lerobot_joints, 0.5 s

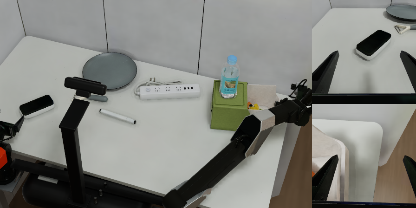R joints -36 152 -146 37 44 -23, 537 -603 50, 80 23 -56, 16 -97 -16, 94. L joints 0 0 -2 3 1 -1, 117 336 95, 99 4 -11, 4 -100 0, 94. Camera -853 -555 1437, 65 23 -73, 33 -94 0
{"right_j1.pos": -36.3, "right_j2.pos": 151.6, "right_j3.pos": -146.0, "right_j4.pos": 37.2, "right_j5.pos": 43.7, "right_j6.pos": -23.4, "right_grip.pos": 100, "left_j1.pos": -0.1, "left_j2.pos": -0.3, "left_j3.pos": -1.6, "left_j4.pos": 3.1, "left_j5.pos": 0.7, "left_j6.pos": -0.6, "left_grip.pos": 100}

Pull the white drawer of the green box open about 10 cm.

{"right_j1.pos": -36.3, "right_j2.pos": 146.1, "right_j3.pos": -141.0, "right_j4.pos": 33.3, "right_j5.pos": 44.0, "right_j6.pos": -19.4, "right_grip.pos": 100, "left_j1.pos": -0.1, "left_j2.pos": -0.3, "left_j3.pos": -1.6, "left_j4.pos": 3.1, "left_j5.pos": 0.7, "left_j6.pos": -0.6, "left_grip.pos": 100}
